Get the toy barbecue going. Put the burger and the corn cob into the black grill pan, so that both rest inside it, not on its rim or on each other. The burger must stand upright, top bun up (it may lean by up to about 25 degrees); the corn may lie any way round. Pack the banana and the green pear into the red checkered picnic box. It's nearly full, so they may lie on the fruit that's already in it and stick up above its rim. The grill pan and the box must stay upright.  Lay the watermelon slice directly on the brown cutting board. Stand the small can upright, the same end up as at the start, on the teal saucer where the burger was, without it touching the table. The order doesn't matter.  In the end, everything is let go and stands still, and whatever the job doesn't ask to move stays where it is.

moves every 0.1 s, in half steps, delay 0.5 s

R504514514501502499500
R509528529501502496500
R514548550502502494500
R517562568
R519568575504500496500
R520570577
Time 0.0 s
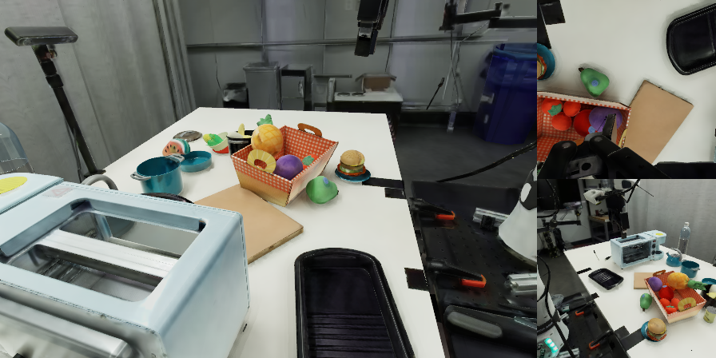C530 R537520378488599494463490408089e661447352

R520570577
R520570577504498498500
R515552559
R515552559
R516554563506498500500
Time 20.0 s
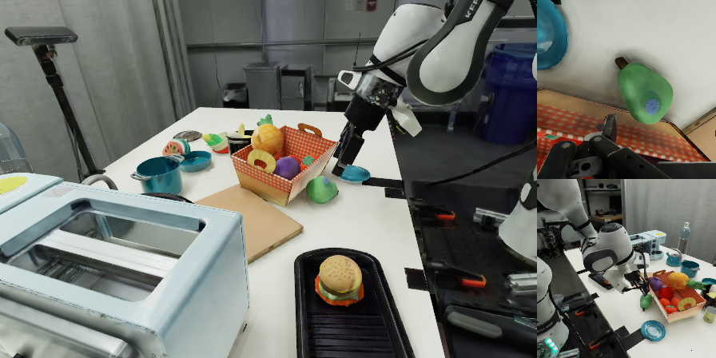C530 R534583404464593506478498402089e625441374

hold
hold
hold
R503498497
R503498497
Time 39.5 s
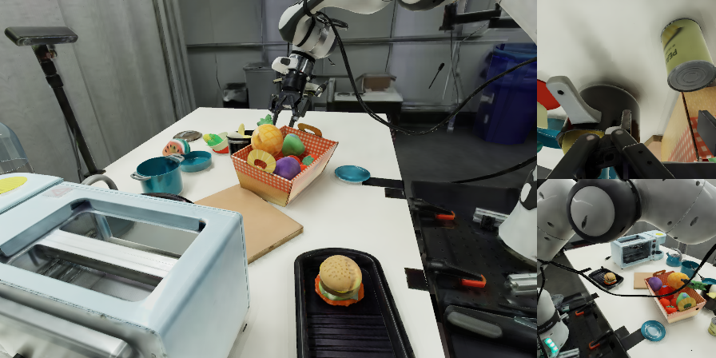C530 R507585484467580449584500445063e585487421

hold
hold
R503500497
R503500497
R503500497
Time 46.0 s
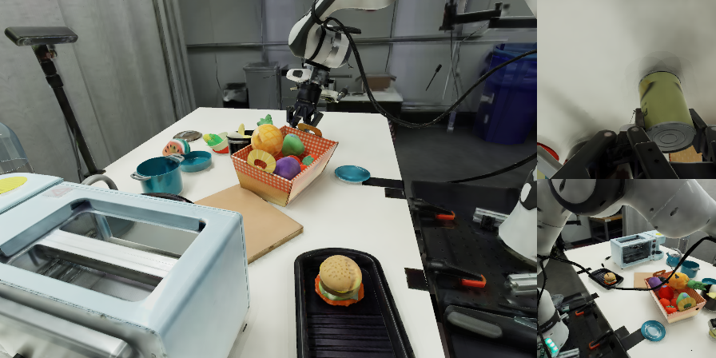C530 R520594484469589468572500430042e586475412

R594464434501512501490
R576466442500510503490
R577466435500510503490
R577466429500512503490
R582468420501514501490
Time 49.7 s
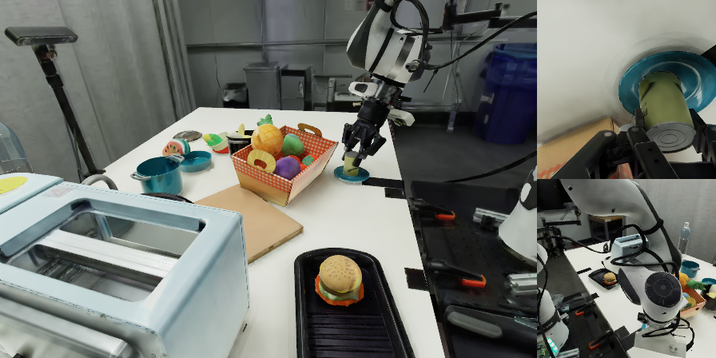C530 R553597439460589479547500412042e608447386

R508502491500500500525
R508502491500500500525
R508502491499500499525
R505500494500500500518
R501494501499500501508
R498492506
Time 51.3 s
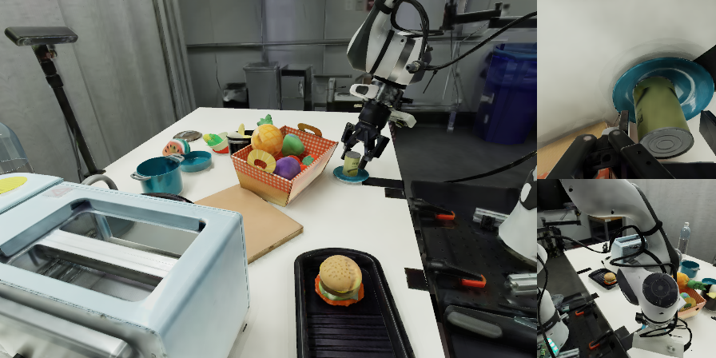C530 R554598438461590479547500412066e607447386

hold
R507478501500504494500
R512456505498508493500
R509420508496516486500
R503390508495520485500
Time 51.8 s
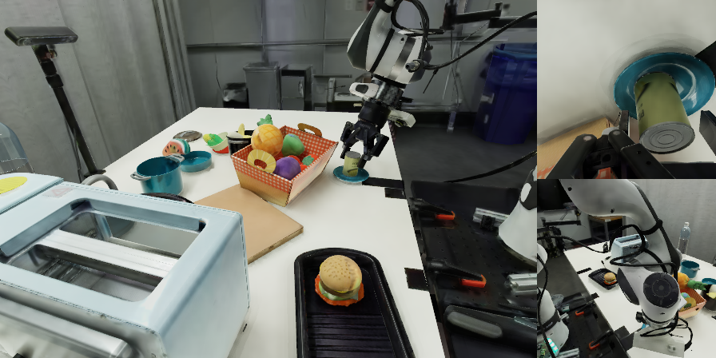C530 R553597437460589478547500412066e608447385

R488366505495524482500
R475352504495528482500
R459348509495532479495
R449350516494534476495
R425370527494536473494
R407390538495536469500
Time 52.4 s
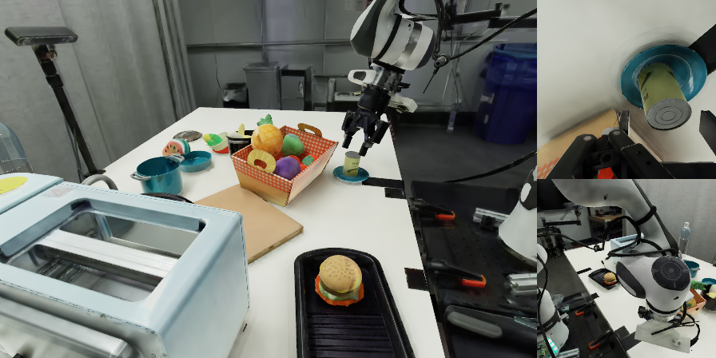C530 R554587440465591478543495410066e614444381

R399428544496532472500
R397460547496528475500
R397484550497526476500
R422504543498518482500
R418510545498516482500
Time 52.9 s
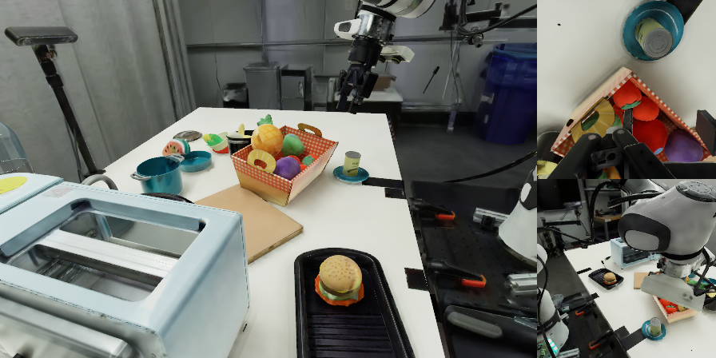C530 R546559443473594480525487404060e625441371

R412510545499516483500
R401508548499518483500
R416508538499514486500
R411514536499516486494
R407520541499516483494
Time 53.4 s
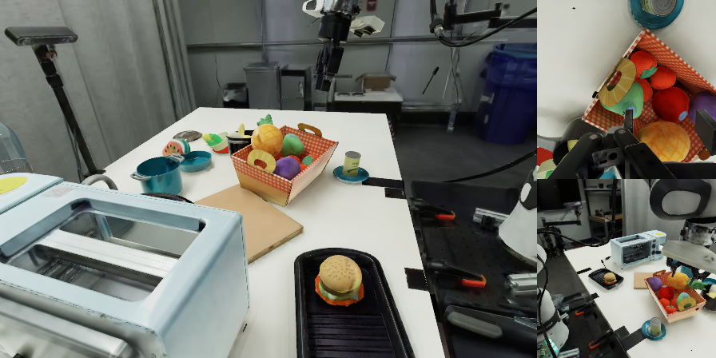C530 R531548449481597482509484402060e617442375

R399520544499518483495
R413522538499514486500
R410530538500516484500
R407536541500518484500
R398538543502520483500
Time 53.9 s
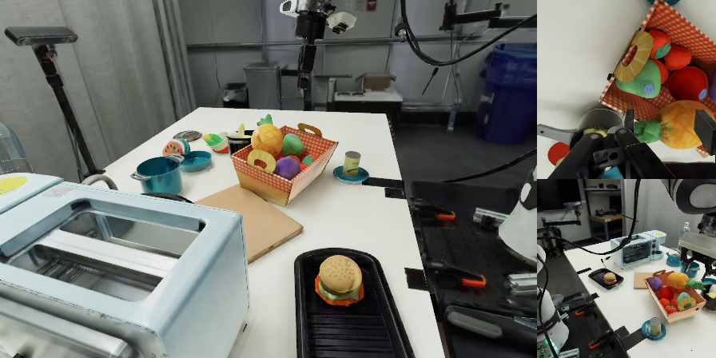C530 R519547455486598483500483402056e606447383

R413536535502516486500
R413546535502516486500
R411554536502518483500
R406562540503522481500
R420554533503518484500
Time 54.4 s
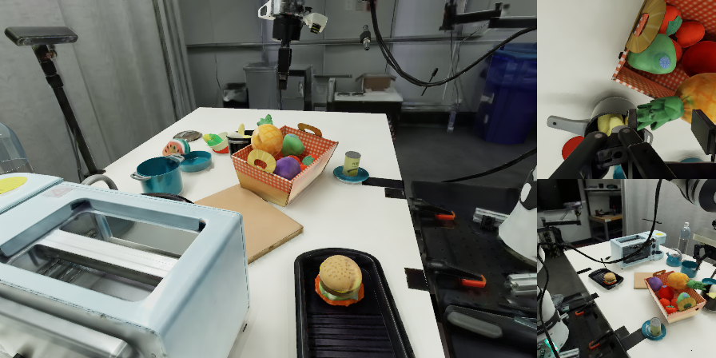C530 R506549462492598483490482402053e595454390

R424562531505518486500
R435564528503516487500
R439562526503516487500
R446558524505514488500
R452552521505514488500
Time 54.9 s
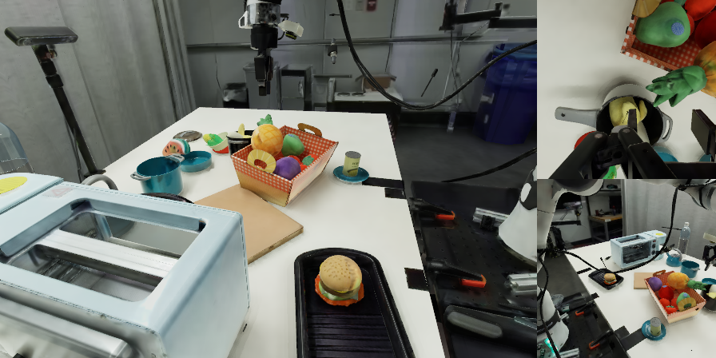C530 R494554467498599484479484403053e583466397

R461542514505510491500
R467538510504510493500
R471534509504508496500
R474534509504508496500
R475536507504508496500
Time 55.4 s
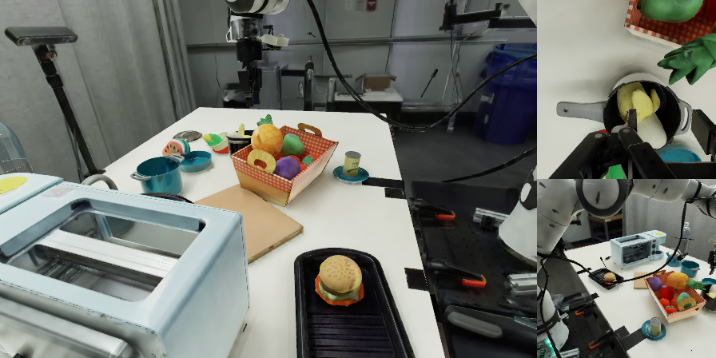C530 R486562471503599484471486405053e574479403

R476536506502508494500
R478538504502508494500
R478534504502508494500
R482530502504506496500
R485526502503506497500
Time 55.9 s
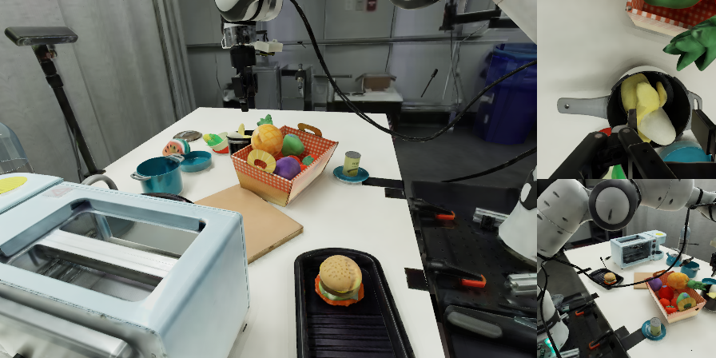C530 R482566472505599485468488406053e570487405

R486522501503504497500
R489520501
R489518501
R490518499
R491514498
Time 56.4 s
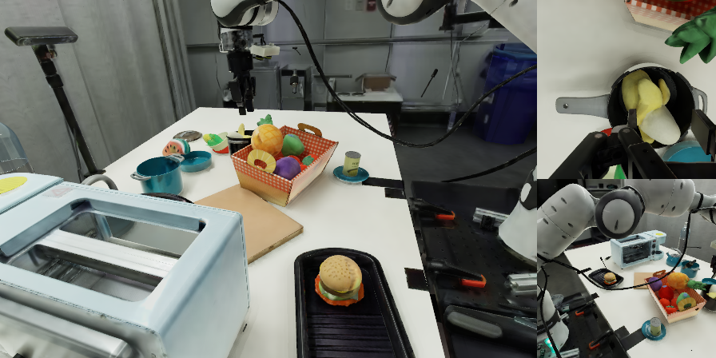C530 R481568473507599485466488407053e568492407

R494508498
hold
R501496499
R501494499
R503496500
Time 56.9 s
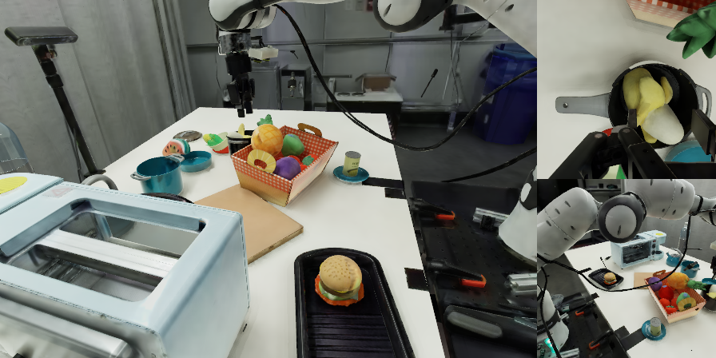C530 R480570473508599486464490407053e567495407

R504498498
hold
hold
hold
hold
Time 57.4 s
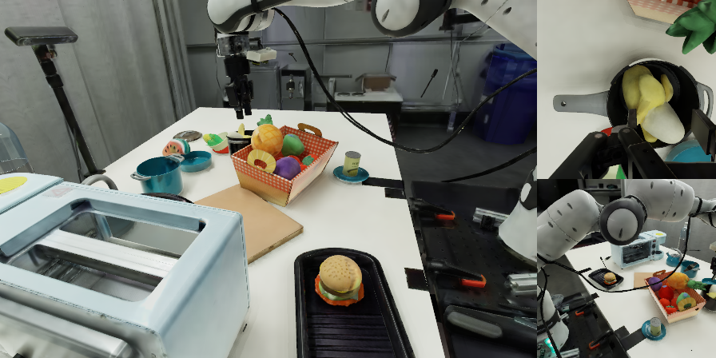C530 R479571473508599487464490407054e566496407

hold
hold
R501498496
R501498496
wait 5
R497502503
R497502503
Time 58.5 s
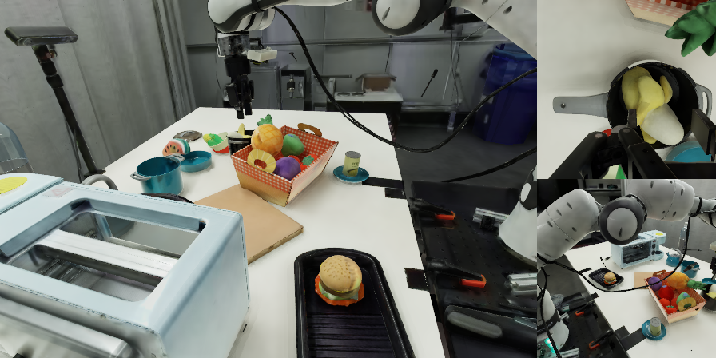C530 R479571473508599486464490407054e567496407

R499520501
R501538501
R504562498
R507576495
R504560496
R504554496
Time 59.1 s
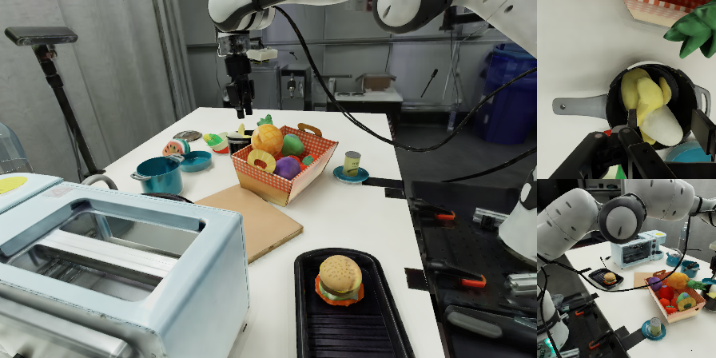C530 R479571473508599486464490407054e567495407

R500548497
R499536499
R499536499
R497536500
R497530503
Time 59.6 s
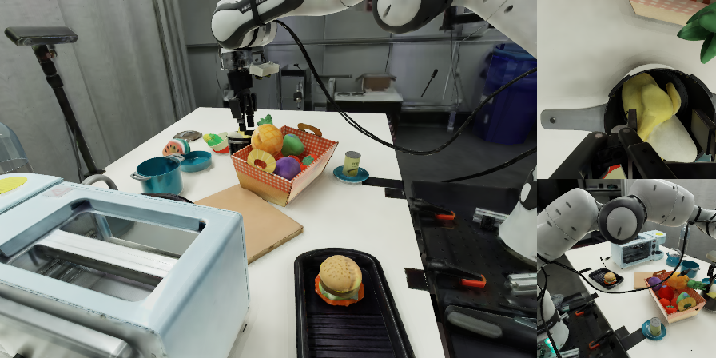C530 R480582472508599485463489408054e567495407

R496522504
R495514506
R492510506
R492508506
R492508506503496503460
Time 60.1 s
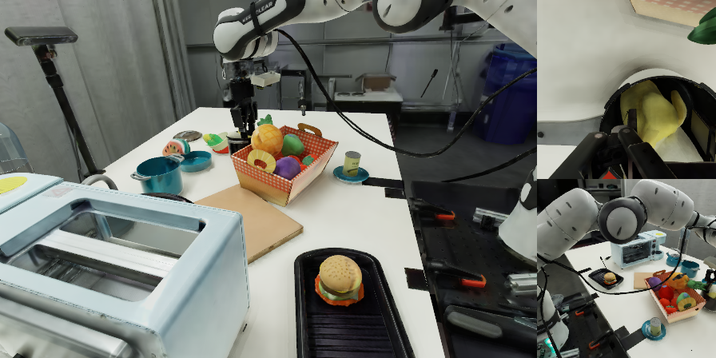C530 R481588471508599485463489408054e566495406

R493508507501496501460
R496508504501498501460
R499506504501498499460
R499504504501500499470
R499504504501500499473
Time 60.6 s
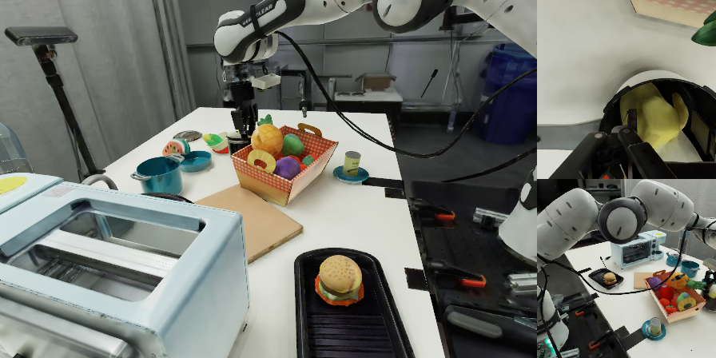C530 R481589471508599485463489408052e566495406

R497502503500500500473
R499502501500500500473
hold
hold
hold
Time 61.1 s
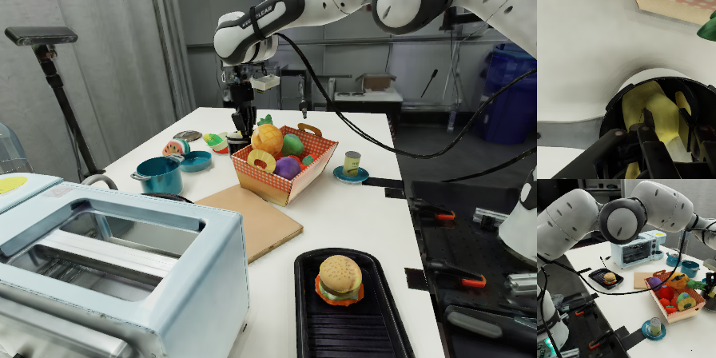C530 R481590471508599486465490407027e566496406

hold
R503494497499500504490
R503486497499500507490
R503480497499500510490
R505474494499502513490
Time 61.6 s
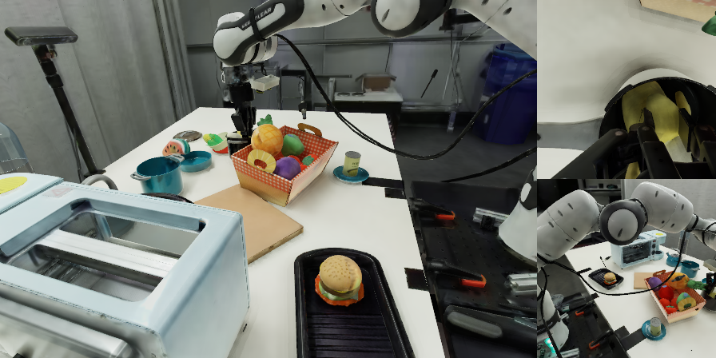C530 R480590472508599487465490407027e566496406

R511468491498502514490
R513464488497502516490
R515468486495502512490
R515472484496502507490
R513478482496500504490
R510482482496500504490
R507482483496500504490
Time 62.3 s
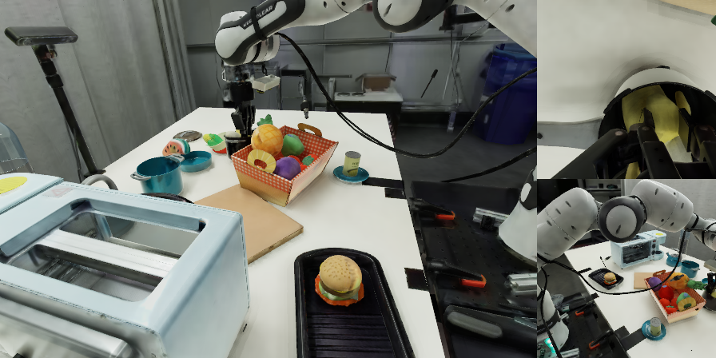C530 R479589474503599489466490407027e567494406

R506482484496502504490
R507484483
R510492485
R511504488
R508510494
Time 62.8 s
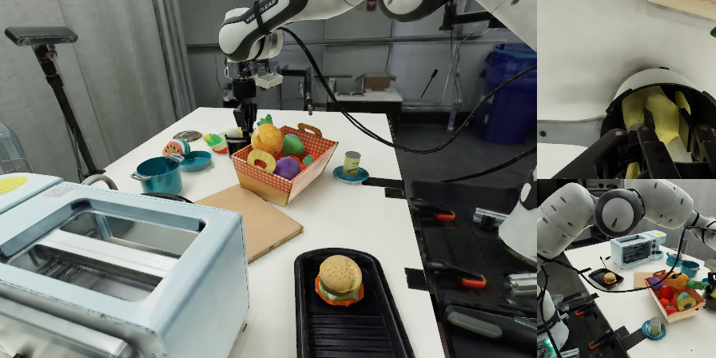C530 R480587474501599488466489407027e568490405

R504512498
R501510501
R500506503
R497502503
R497502503
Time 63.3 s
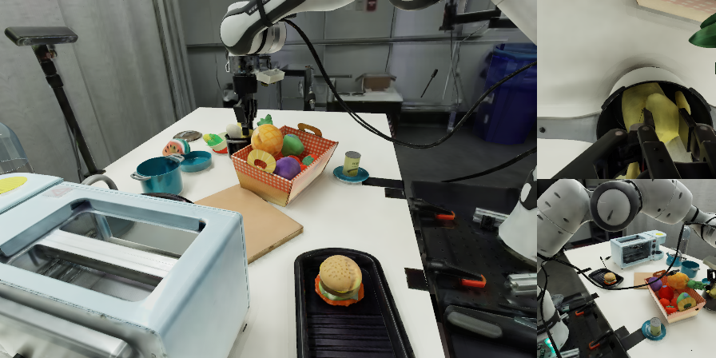C530 R481584472499599487465488407027e569487405

R497502503
R497502503
R497502503
R497502503
R497502503
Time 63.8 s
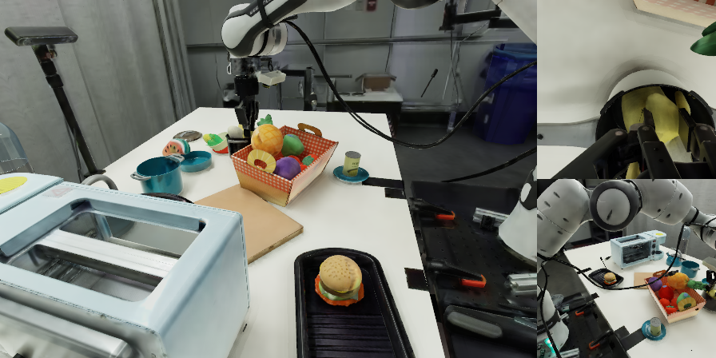C530 R481585471499599486465487407027e570486405

R497502503
R497502503
R497502503
R497500503
R497500503
R497500503
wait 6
R496476502
R492454503
R489428503
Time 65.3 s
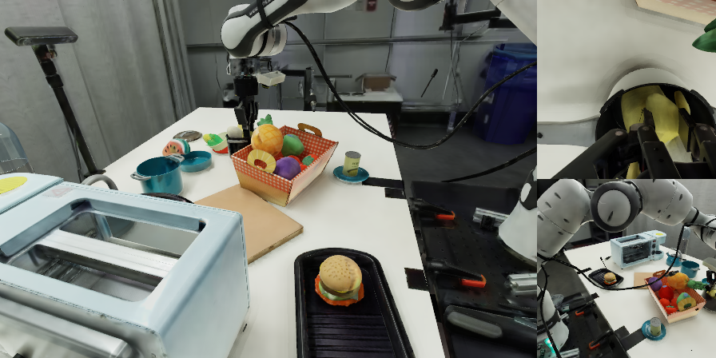C530 R481585472499599487465487407027e569487405

R489412503
R493398502503496497490
R496390502504492496490
R503372500508484494490
R508358500512476489490
R526352489516466488490
R541354475519460485490
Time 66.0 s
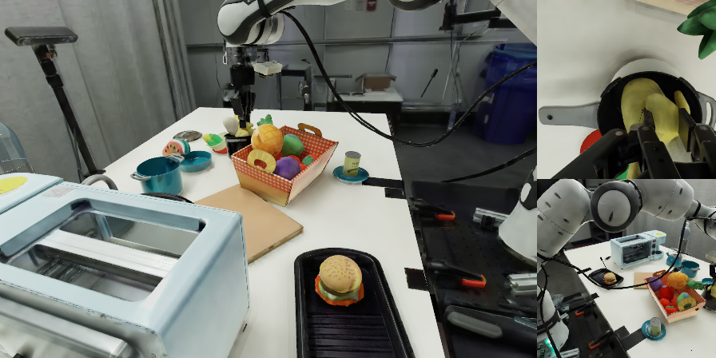C530 R478576473498599487467487407027e570487405

R563390459517462483490
R582424447515466484490
R598454438512470484490
R588478450509478487490
R593492446508480488490
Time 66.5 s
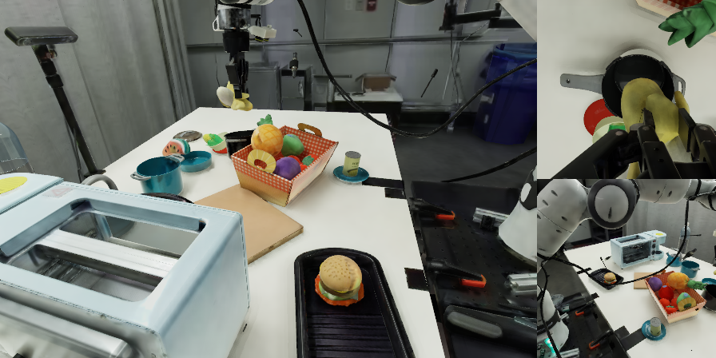C530 R477553473500600491479491403027e571483403

R600500442509480490490
R607504434509478490490
R592502442509482492490
R596500438508482494490
R600500436509480492490
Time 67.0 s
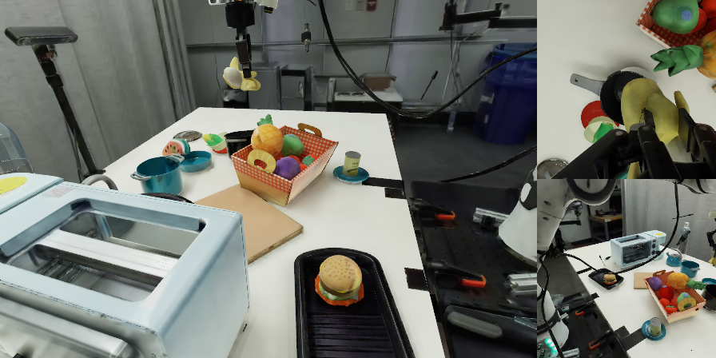C530 R485539466508600499498499400027e577469395

R606502431509478492490
R589502442508482494490
R591502439508482494490
R593502438509480492490
R599504433509478492490
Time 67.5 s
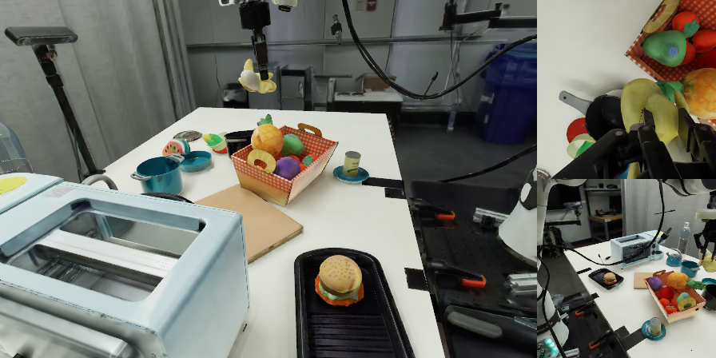C530 R497540458512599503509502400027e586457387

R582502444510480495490
R583512443510478495490
R587520441509476492490
R593530435511474491490
R573524448508478494490
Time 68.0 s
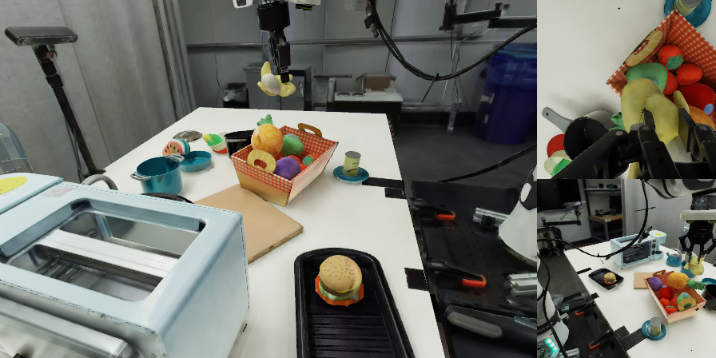C530 R510540449517598507520504402027e597449380

R558542458507484498490
R546562469506488500490
R541582475506492500490
R532594483506494500490
R521598489506496500490
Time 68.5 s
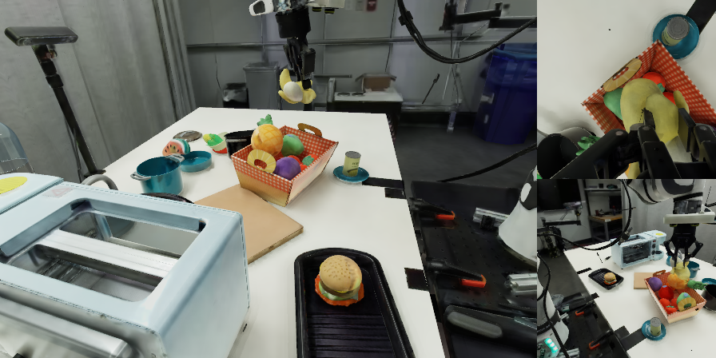C530 R522543440521597512531505405027e607444374

R512584495507498501490
R507578501507500501490
R505572507506500500490
R506550505506500500490
R505546507506502500490
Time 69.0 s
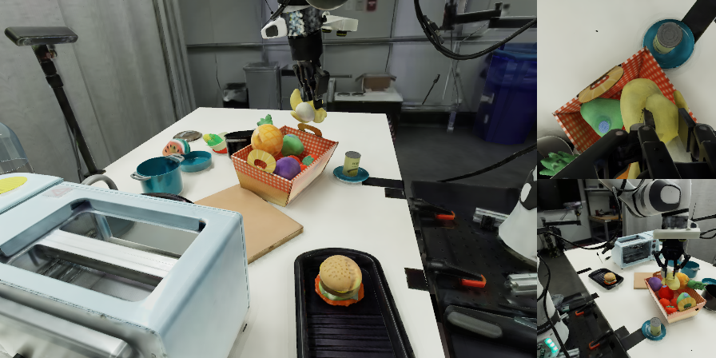C530 R527555435521597513537505407027e610443373

R505540507507502501490
R505538507507502501490
R506532505507502501490
R509528502506502500490
R509526502
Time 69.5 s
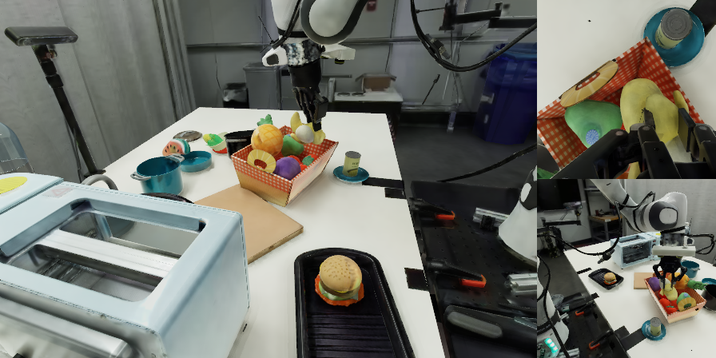C530 R527568435521597514538505408027e604445375

R509524502506502500490
R509522502507500501490
R509522502507500501490
R510522501507502501490
R513518501
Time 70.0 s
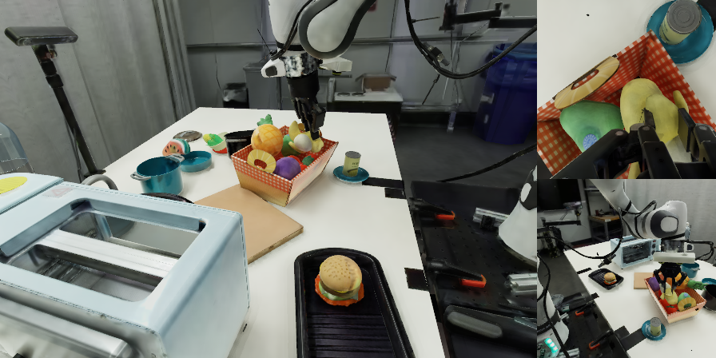C530 R526574436521597514538505408027e601447377

R514512499
R513506498
R513504498
R513504498
R513504498
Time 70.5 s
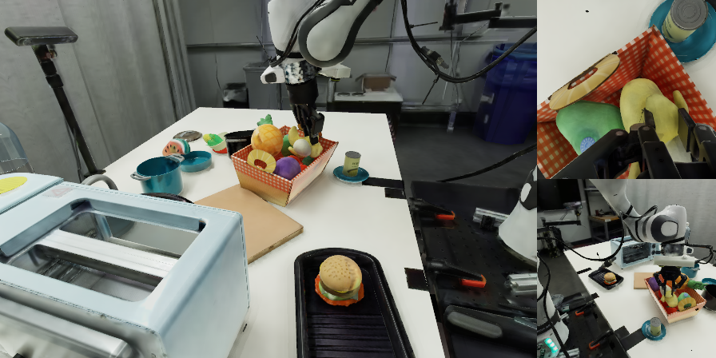C530 R526578436521597514538506408026e599448378

R513502498
R510500495
R508496497
R507494495
R504496496
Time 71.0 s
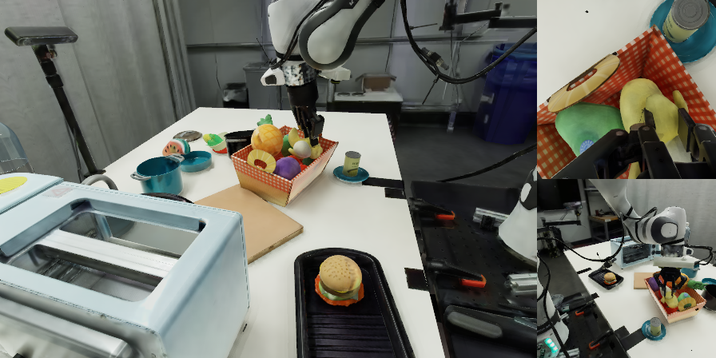C530 R526579437521597515537507408026e598448378

R501496499
hold
hold
hold
hold
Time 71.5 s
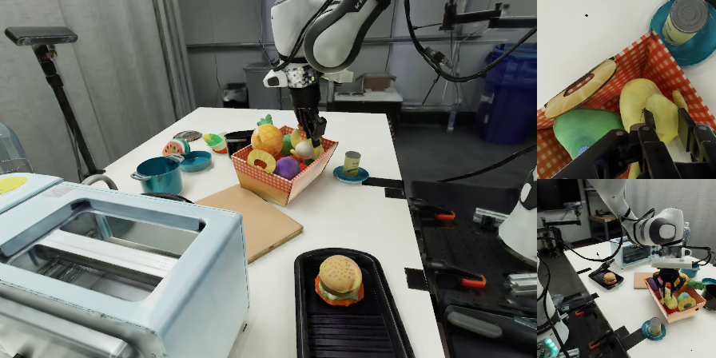C530 R527579437521596517537508407026e599448377

R497500500499498499524
R497500500499498499524
R497500500499498499524
R497500500499498499516
R497500500499498499506
hold
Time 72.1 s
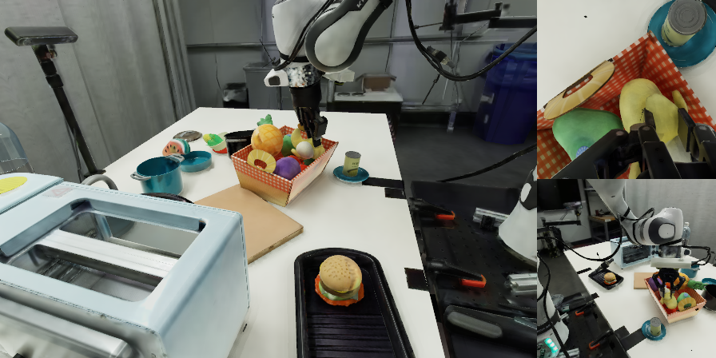C530 R528579436521596517537508407026e600448377

hold
hold
hold
hold
hold
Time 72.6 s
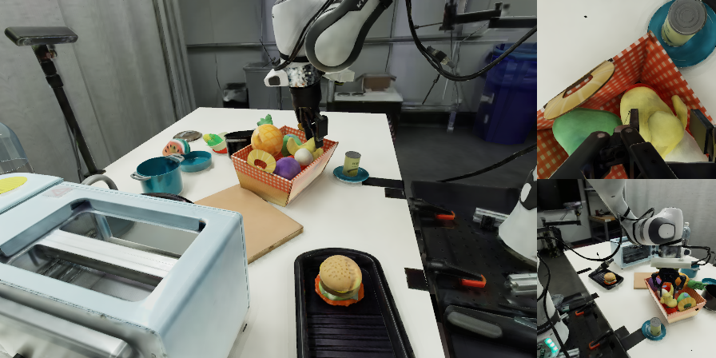C530 R528579436521596517537508408050e600448377

hold
hold
hold
hold
hold
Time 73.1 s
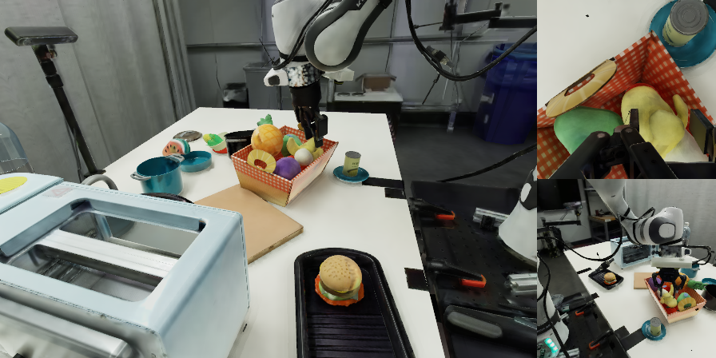C530 R527579437521596517538508408050e600448377

hold
hold
hold
hold
hold
R501478501502504504500
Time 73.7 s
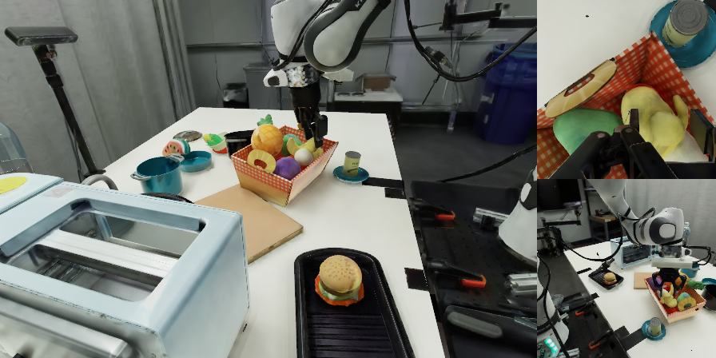C530 R527579437521596517538508408050e599448377

R503456503502508507500
R498424509504514514500
R494400516504518520500
R472392534506524524500
R453396549507526525500
R440418556506526524504
R434440559504524520500
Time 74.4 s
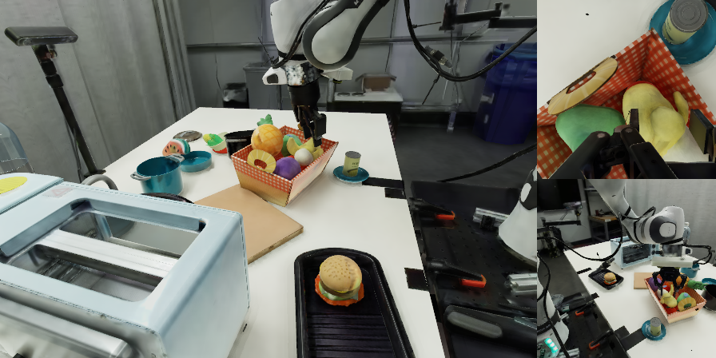C530 R526577437520597516537508407050e600447377

R433458558504524517500
R452478545502518510500
R448486547502518510500
R439486553502520510500
R430482561504522514500
